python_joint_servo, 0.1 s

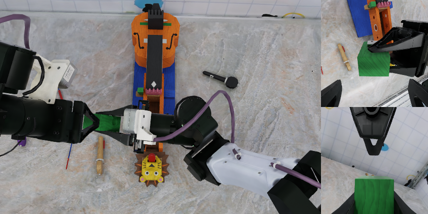R joints 42 109 55 59 -45 -21, 290 112 221, 7 100 5, 90 -8 42, 31. L joints -21 77 87 -70 20 -13, 269 145 271, 33 -48 -81, -27 -87 40, 71. Camera 1 8 841, 47 -2 -88, 1 -100 2
right.servo_j([0.730, 1.899, 0.968, 1.021, -0.777, -0.362])
right.gripper.move(0.031)
left.servo_j([-0.362, 1.344, 1.515, -1.217, 0.342, -0.235])
left.gripper.move(0.071)

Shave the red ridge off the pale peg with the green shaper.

right.servo_j([0.729, 1.902, 0.970, 1.035, -0.780, -0.359])
right.gripper.move(0.000)
left.gripper.move(0.072)
